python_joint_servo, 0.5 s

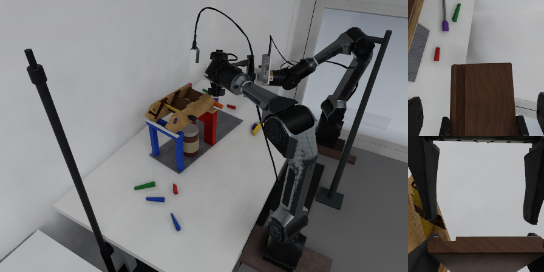R joints 30 81 -37 -12 -49 -54, 344 -55 306, 77 62 15, 18 -44 88, 63. L joints -26 95 -91 -50 47 -30, 372 -15 318, 37 -78 -50, 18 -46 87, 85. Camera -27 787 775, 38 -68 -63, -87 -49 0
right.servo_j([0.530, 1.415, -0.651, -0.205, -0.862, -0.940])
right.gripper.move(0.063)
left.servo_j([-0.450, 1.661, -1.590, -0.866, 0.817, -0.531])
left.gripper.move(0.085)

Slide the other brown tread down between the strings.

right.servo_j([0.525, 1.415, -0.651, -0.205, -0.862, -0.936])
right.gripper.move(0.022)
left.servo_j([-0.459, 1.665, -1.600, -0.865, 0.814, -0.535])
left.gripper.move(0.086)
